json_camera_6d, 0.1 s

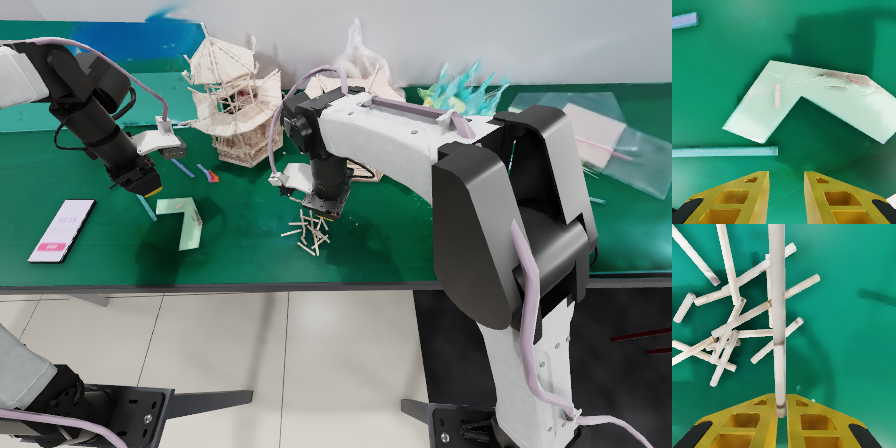R -14 -30 563, -2 43 90, 32 -85 41, 3. L -373 -78 556, 3 50 87, 65 65 -39, 17. Camera 528, -3 -50 -86
{"right": {"position": [-0.014, -0.030, 0.563], "rotation": [-0.948, -0.297, 0.116, 0.317, -0.853, 0.414], "gripper": 0.003}, "left": {"position": [-0.373, -0.078, 0.556], "rotation": [0.757, -0.576, 0.310, 0.653, 0.647, -0.393], "gripper": 0.017}}

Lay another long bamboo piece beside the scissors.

{"right": {"position": [0.019, -0.020, 0.557], "rotation": [-0.902, -0.393, 0.178, 0.431, -0.808, 0.402], "gripper": 0.000}, "left": {"position": [-0.373, -0.078, 0.555], "rotation": [0.757, -0.575, 0.310, 0.653, 0.647, -0.393], "gripper": 0.018}}
